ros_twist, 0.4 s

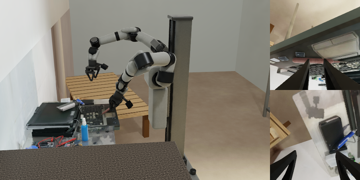R 428 -294 177, 0 0 -100, 42 91 0, 67. L 323 -10 62, 38 -22 -90, 48 88 -1, 25. Base. Camera 457 1825 855, -14 -93 -34, -99 15 0

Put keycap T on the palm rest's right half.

right_twist: {linear: {x: 0.000, y: 0.000, z: 0.000}, angular: {x: 0.00, y: 0.00, z: 0.00}}
right_gripper: {position: 0.068}
left_twist: {linear: {x: 0.024, y: 0.110, z: 0.005}, angular: {x: 0.12, y: 0.29, z: 0.54}}
left_gripper: {position: 0.030}
cmd_vel: {linear: {x: 0.000, y: 0.000}, angular: {z: 0.000}}
